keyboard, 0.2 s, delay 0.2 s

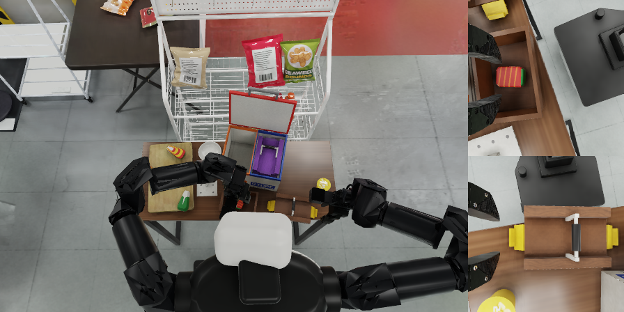R 335 1282 282, -17 99 3, 16 0 99, 47. L 0 1258 329, 0 100 1, -94 0 33, 48. Camera 1347, -1 93 38, 100 1 0

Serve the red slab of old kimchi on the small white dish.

L> f6
